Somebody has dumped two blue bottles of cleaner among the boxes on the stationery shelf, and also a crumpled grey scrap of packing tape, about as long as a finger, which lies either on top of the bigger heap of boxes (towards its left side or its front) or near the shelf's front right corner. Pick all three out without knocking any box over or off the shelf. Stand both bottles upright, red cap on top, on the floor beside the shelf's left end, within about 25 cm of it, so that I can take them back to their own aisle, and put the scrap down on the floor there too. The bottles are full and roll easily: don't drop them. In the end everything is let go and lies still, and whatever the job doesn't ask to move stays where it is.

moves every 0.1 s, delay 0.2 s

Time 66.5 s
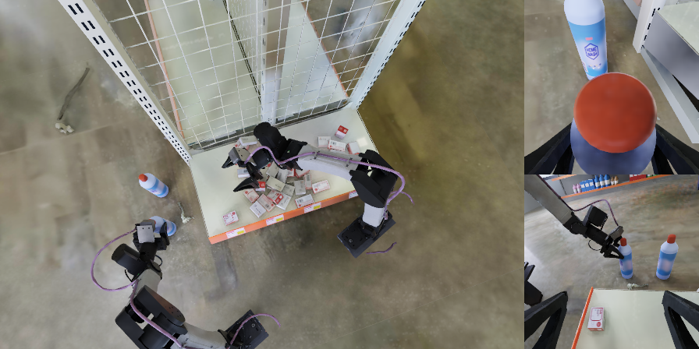C573 R472714305416528453456517588089 L401765276496554584600498506088

R509512498496500494500 L506514492494498495500
R509512498496500494500 L507514492494498494500
R508511498496500494500 L508506484494499494500
R508512498496500494500 L508498476495499494500
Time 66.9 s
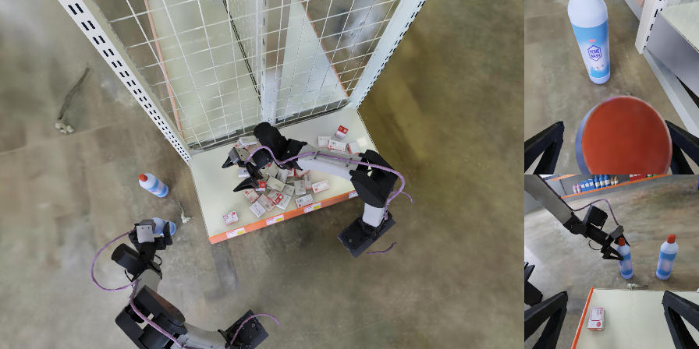C573 R472714305416528453456517588089 L400764276495554584600499506089

R508511498496500494500 L508488467496499495500
R508511498496500494500 L509480464497500495500
R508511498496500494500 L512479465497502494500
R508511498496500494500 L515482466497503493500
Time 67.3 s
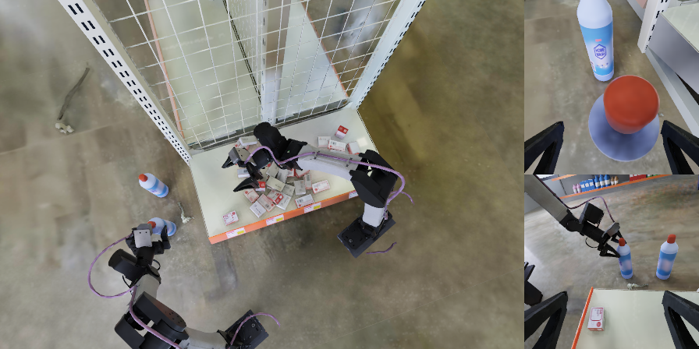C573 R472714305416528453456517588089 L398757268491552585600503509089

R509512498496500494500 L518486465496503491500
R508510497496500495500 L520488464496503490500
R506508498497500496500 L520497474495503490500
R505505499498500497500 L521506483495503489500
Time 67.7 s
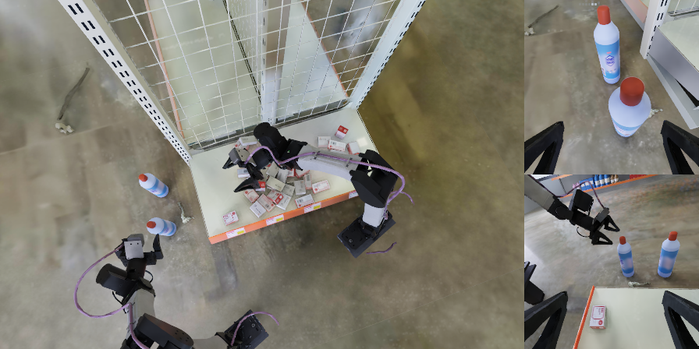C573 R473716305417529452456520588089 L397747261490550586599506508089

R504504500498500497500 L522515491495503488500
R504504500498500498500 L521517492494502488500
R504503500 L519516493495501488500
R504503500 L518515493495501489500
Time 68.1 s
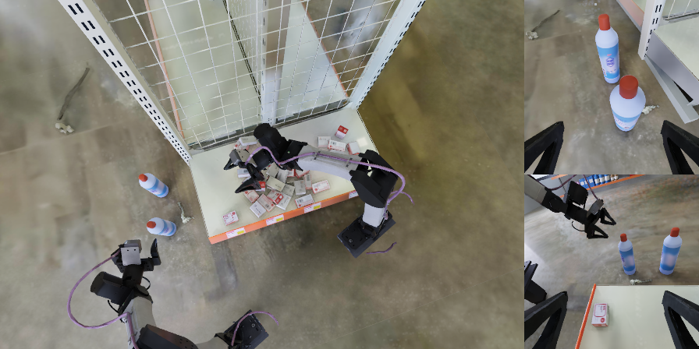C573 R473716305417530452457521588089 L398745258491550586600506507089

R504503500 L517515493495501489500
R504503500 L517514493495501489500
R504503500 L517514493495501489500
R504503500 L517514493495501489500
R503502500 L517514493495501489500
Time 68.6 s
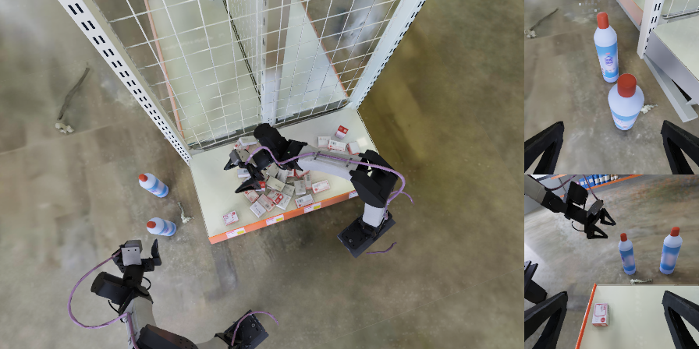C573 R473717305417530452457521588089 L398745258491550586600506507089

R502501499 L516514493495501489500
L515513494496501490500
L514511495496501491500
L513511495496501492500
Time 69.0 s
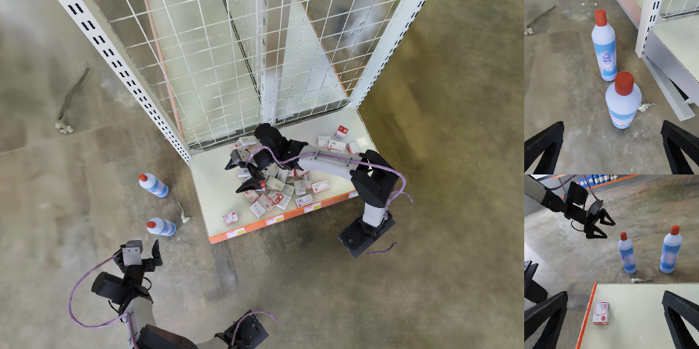C573 R474717305417530452457522588089 L399746258493551586600504506089

L513511495496500492500
L513511495496500492500
L513511495496500492500
L512510495496500492500
L512510495496500492500
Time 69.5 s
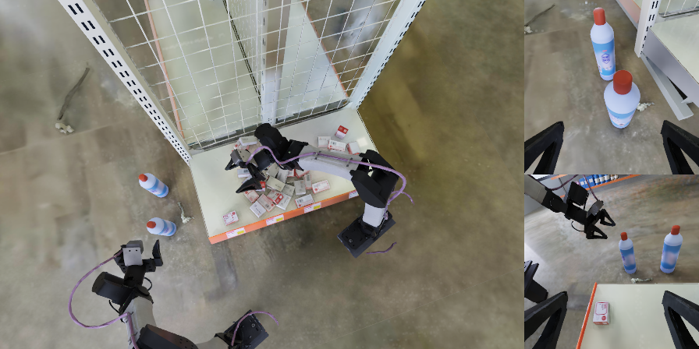C573 R474717305418530452457522588089 L399746258493551586600504506089

L512510495496500492500
L512510495496500492500
L512510495496500492500
L511508496497500493500
L508506497498500494500
L505503498499500496500
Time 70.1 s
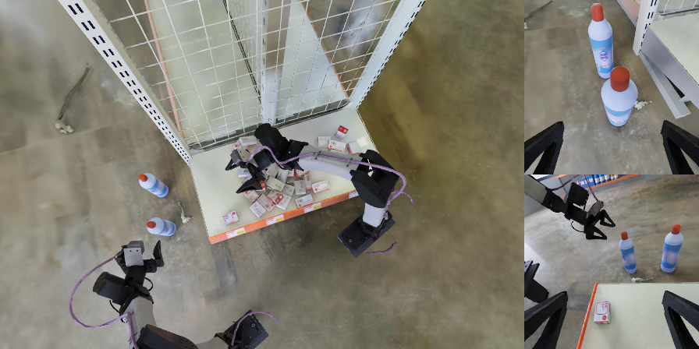C573 R474717305418530452457522587089 L401748257495553585600500506089

L503501499
L504501500
L503501500
L503500500
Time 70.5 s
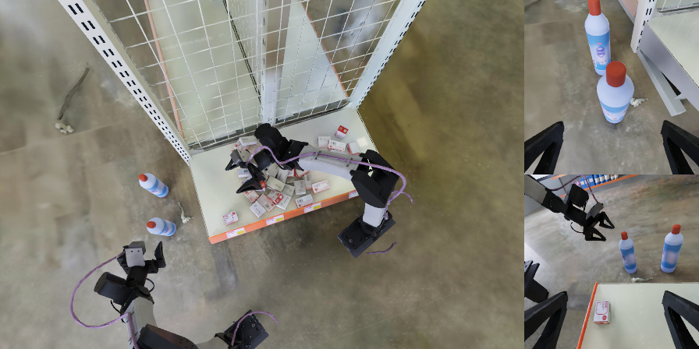C573 R474717305418530452457522587089 L401749256496554584600499506089

L502500500
L503500500
L502500500
L502500500
L502500500
L502500500
L502500500
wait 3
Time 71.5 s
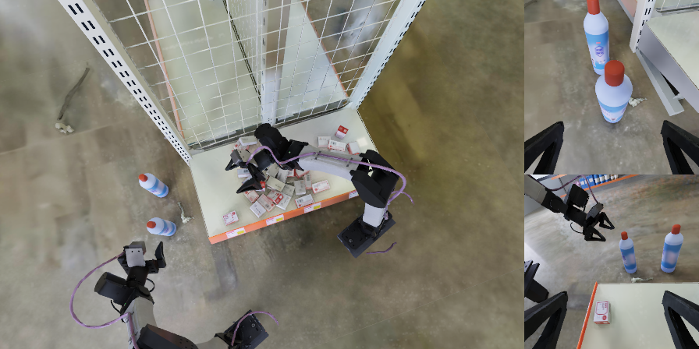C573 R474717305418530452457522587089 L402749256496554584600497506089

hold
hold
hold
hold
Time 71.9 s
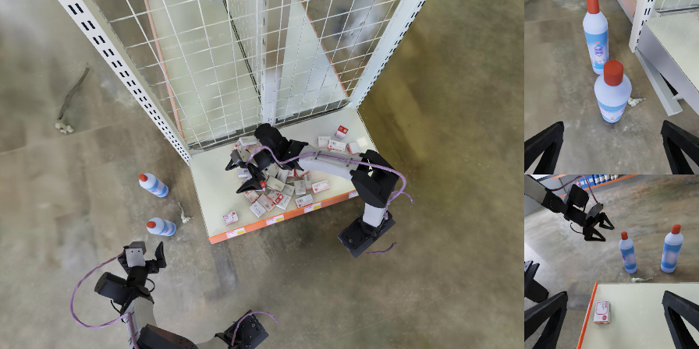C573 R474717305418530452457522587089 L402749256497554584600497506089

done
